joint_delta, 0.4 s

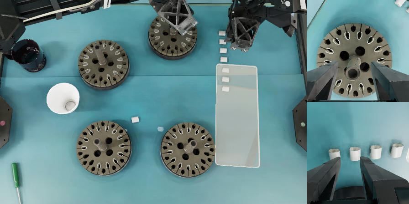R joints -49 10 31 10 42 130, 260 -213 35, 3 16 -99, -99 10 -1, 22. L joints 26 32 -20 4 52 -9, 269 -64 129, 25 -37 -90, -83 -55 -1, 38. Camera -157 6 797, 28 -1 -96, 0 -100 1

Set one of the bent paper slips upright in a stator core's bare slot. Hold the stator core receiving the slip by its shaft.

R503527510504478488499 L503511507495500505499
